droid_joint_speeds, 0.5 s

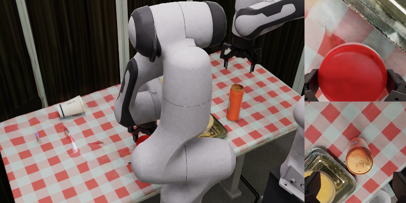R joints 14 -27 -12 -154 -7 127 9, 374 -233 240, 0 -1 -100, -72 -70 1, 85. L joints -25 7 10 -160 -6 167 -1, 368 162 39, 1 0 -100, -79 -61 0, 77. Camera -538 626 1059, 69 -37 -63, -47 -88 0

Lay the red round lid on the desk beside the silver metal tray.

[0.00, 0.00, 0.00, 0.00, 0.00, 0.00, 0.00, 0.01, -0.01, 0.01, 0.00, 0.00, -0.01, 0.00, 0.00, 0.57]
